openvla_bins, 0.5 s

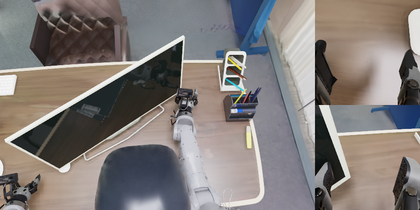R 151 -76 1241, 12 -84 53, 99 10 -7, 81. L -586 334 1106, -15 -48 86, 98 -19 7, 86. Camera 1248, -1 -41 -91

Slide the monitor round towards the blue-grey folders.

136 148 105 129 127 127 198 128 128 128 128 128 128 181
